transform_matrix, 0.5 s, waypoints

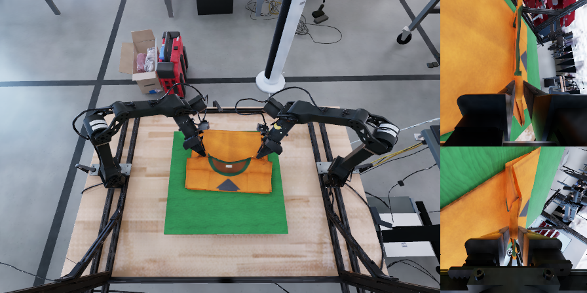R 68 -138 146, -57 59 -57, -68 6 73, 12. L 80 81 144, -65 -50 -57, -66 1 75, 12. Camera -259 9 931, 42 1 -91, 0 -100 -1
right matrix: -0.465 -0.678 -0.569 0.068 -0.805 0.057 0.590 -0.138 -0.368 0.733 -0.572 0.146; gripper: 0.012
left matrix: 0.366 -0.661 -0.655 0.080 -0.869 0.010 -0.495 0.081 0.334 0.750 -0.571 0.144; gripper: 0.012

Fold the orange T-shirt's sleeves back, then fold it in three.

right matrix: -0.472 -0.664 -0.580 0.073 -0.804 0.054 0.593 -0.139 -0.362 0.746 -0.559 0.136; gripper: 0.000
left matrix: 0.373 -0.652 -0.660 0.084 -0.867 0.008 -0.498 0.081 0.330 0.758 -0.563 0.135; gripper: 0.000
